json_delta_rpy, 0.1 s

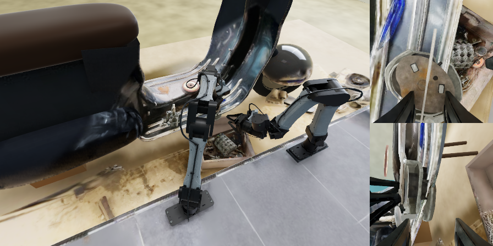R 281 -33 29, 91 31 -26, -18 -26 -95, 45. L 368 12 68, 6 -37 -93, -98 -19 1, 31. Camera -217 462 769, 59 -28 -76, -43 -90 0

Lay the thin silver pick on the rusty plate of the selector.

{"right": {"position": {"x": 0.1, "y": 0.2, "z": 0.4}, "rotation": {"roll": 0.2, "pitch": -0.1, "yaw": 0.0}, "grip": 0.47}, "left": {"position": {"x": -1.3, "y": 2.0, "z": 4.5}, "rotation": {"roll": -0.6, "pitch": -0.1, "yaw": -0.2}, "grip": 0.32}}
